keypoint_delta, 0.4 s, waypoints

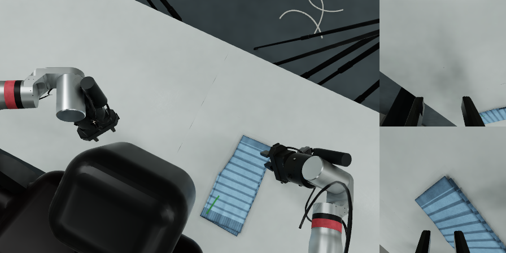R 252 1048 119, -22 92 34, 35 40 -85, 30. L -267 983 196, 1 100 0, 84 -1 54, 44. Camera 1131, 0 98 21, 100 0 0

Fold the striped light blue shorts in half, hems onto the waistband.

R464497540559525473518505451 L500500500
